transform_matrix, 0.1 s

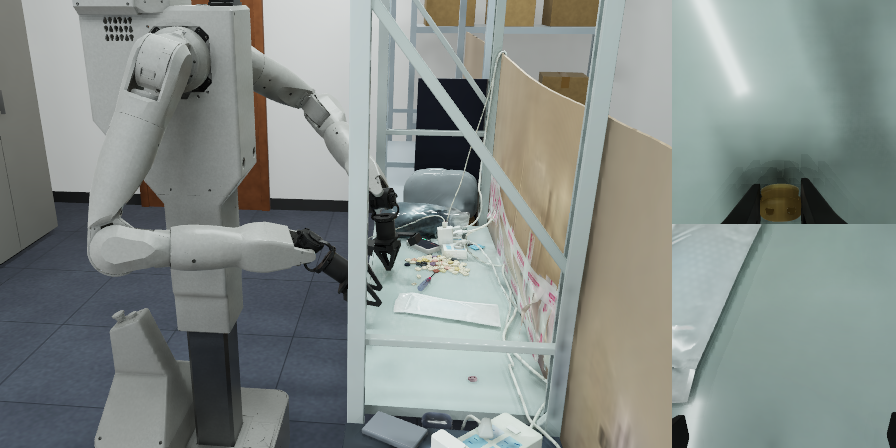R 499 -231 94, 83 0 -56, 1 -100 1, 89. L 523 107 22, 12 -6 -99, -36 -93 1, 18. Base. Camera 543 -1617 782, -10 93 -34, 99 10 0
right matrix: 0.561 0.008 0.828 0.499 0.009 -1.000 0.004 -0.231 0.828 0.005 -0.561 0.094; gripper: 0.089
left matrix: 0.926 -0.357 0.122 0.523 -0.352 -0.934 -0.059 0.107 0.135 0.011 -0.991 0.022; gripper: 0.018
base: 0.000 0.000 0.000

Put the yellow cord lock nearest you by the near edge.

left matrix: 0.942 -0.292 0.167 0.532 -0.288 -0.956 -0.051 0.100 0.175 0.000 -0.985 0.035; gripper: 0.011
